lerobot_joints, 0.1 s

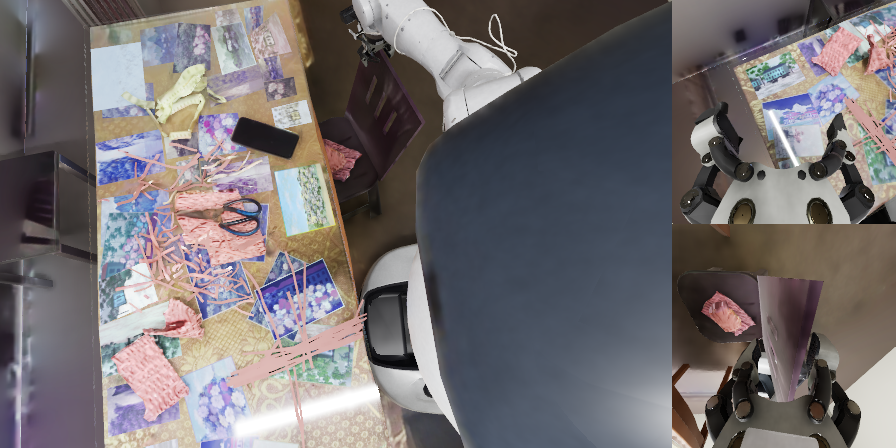R joints -106 -45 143 -61 -53 9 77, 64 -762 2, -9 -20 -98, -89 -43 17, 66. L joints 82 -84 -116 -117 61 -35 -70, 459 343 197, 78 -22 -59, -29 -96 -2, 121. Camera 226 1 891, -2 -28 -96, -100 6 0
{"right_j1.pos": -105.6, "right_j2.pos": -45.4, "right_j3.pos": 143.2, "right_j4.pos": -61.4, "right_j5.pos": -53.3, "right_j6.pos": 9.4, "right_j7.pos": 77.1, "right_grip.pos": 54, "left_j1.pos": 82.3, "left_j2.pos": -84.0, "left_j3.pos": -116.4, "left_j4.pos": -116.7, "left_j5.pos": 61.2, "left_j6.pos": -34.8, "left_j7.pos": -70.3, "left_grip.pos": 100}

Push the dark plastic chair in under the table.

{"right_j1.pos": -111.9, "right_j2.pos": -49.5, "right_j3.pos": 150.2, "right_j4.pos": -63.1, "right_j5.pos": -41.7, "right_j6.pos": 4.2, "right_j7.pos": 78.0, "right_grip.pos": 55, "left_j1.pos": 82.3, "left_j2.pos": -84.0, "left_j3.pos": -116.4, "left_j4.pos": -116.7, "left_j5.pos": 61.2, "left_j6.pos": -34.8, "left_j7.pos": -70.3, "left_grip.pos": 100}
